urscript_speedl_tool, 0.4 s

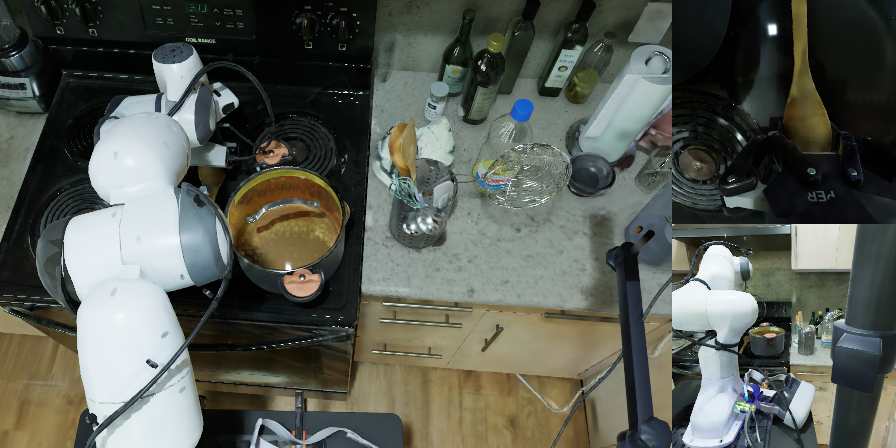R -271 1091 685, 2 100 -7, -100 2 9, 62. Camera 1098, 0 89 45, 100 0 0

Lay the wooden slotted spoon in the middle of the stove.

speedl(in_tool([-0.001, 0.001, 0.002, 0.00, 0.01, 0.00]), a=5)
rq_move(190)
